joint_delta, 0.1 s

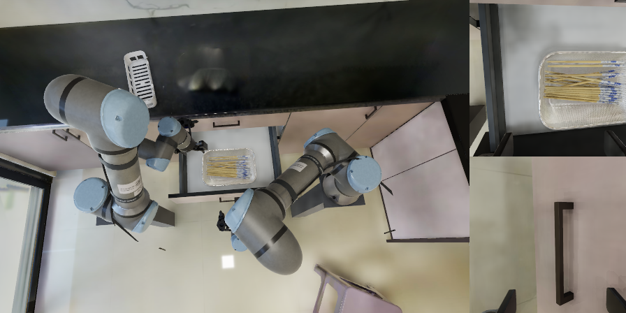R joints 38 -157 -120 -18 63 45, -6 -29 -309, 59 -1 -81, 81 -1 59, 87. L joints -116 -116 -150 -1 82 -26, 227 151 -98, 0 -16 -99, -1 -99 16, 87. Camera -187 -16 1095, 30 -1 -95, -8 -100 -1

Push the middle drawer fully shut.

R490496497511496490501 L500500500500500500501
